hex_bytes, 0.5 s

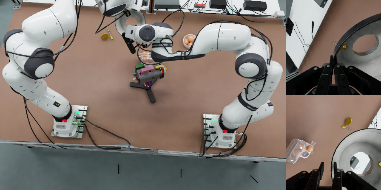R -17 944 745, -14 81 57, -49 -56 67, 27. L -109 837 868, -14 83 54, 47 54 -70, 3. Camera 1276, 1 93 36, 100 -1 0

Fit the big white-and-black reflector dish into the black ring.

7FE808800800800800B10800800800800800800FFF
